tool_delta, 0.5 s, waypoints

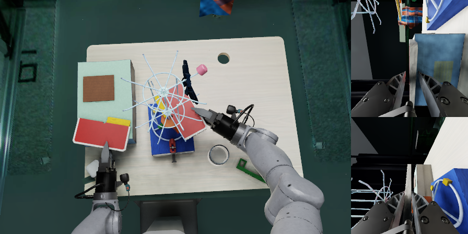R 62 1001 265, -88 2 48, 2 100 1, 12. L -236 1046 153, -4 1 100, 0 100 -1, 27. Camera 1163, 0 97 23, 100 0 0

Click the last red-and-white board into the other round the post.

R493500505499499501488 L501500502499500500501
